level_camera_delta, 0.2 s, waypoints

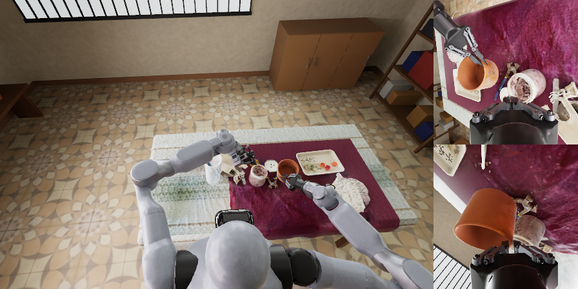R 349 1020 609, -38 60 70, -53 48 -70, 9. L 204 955 648, 59 80 15, -79 60 -8, 2. Camera 1173, -1 77 64, 100 1 0

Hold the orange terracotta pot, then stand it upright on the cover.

R460510400478478515491 L500480410480490518498
